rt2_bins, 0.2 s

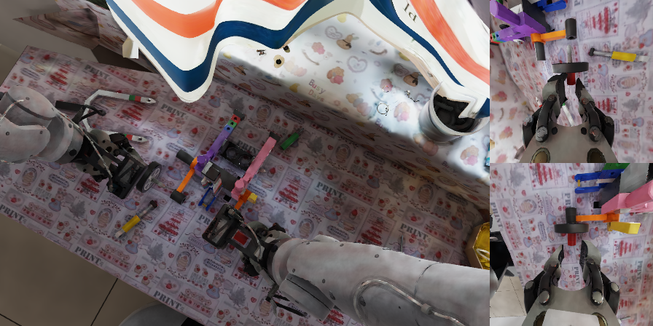R 278 82 46, 5 48 -87, 99 -12 -1, 30. L 301 338 51, 18 -53 -83, -94 15 -30, 14. Camera 202 52 1030, 20 11 -97, 46 -89 0

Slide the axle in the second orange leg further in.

0 128 129 125 128 128 128 193 128 128 128 128 128 128 255
